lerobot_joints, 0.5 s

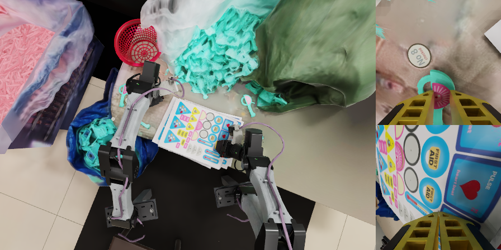R joints -12 71 21 -22 -38 15, 218 -173 32, 37 55 -75, -22 -73 -64, 0. L joints -21 139 116 -56 0 59, 479 46 23, 18 -7 -98, -97 -19 -16, 17. Camera 243 -52 918, 9 -1 -100, -17 -98 0
{"right_j1.pos": -12.0, "right_j2.pos": 71.2, "right_j3.pos": 21.2, "right_j4.pos": -21.9, "right_j5.pos": -38.0, "right_j6.pos": 14.7, "right_grip.pos": 0, "left_j1.pos": -21.0, "left_j2.pos": 139.1, "left_j3.pos": 115.9, "left_j4.pos": -55.7, "left_j5.pos": 0.0, "left_j6.pos": 58.5, "left_grip.pos": 18}

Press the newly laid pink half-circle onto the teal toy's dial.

{"right_j1.pos": -12.1, "right_j2.pos": 71.8, "right_j3.pos": 19.9, "right_j4.pos": -22.0, "right_j5.pos": -35.8, "right_j6.pos": 14.5, "right_grip.pos": 0, "left_j1.pos": -21.0, "left_j2.pos": 138.7, "left_j3.pos": 118.7, "left_j4.pos": -59.0, "left_j5.pos": 0.0, "left_j6.pos": 58.5, "left_grip.pos": 31}
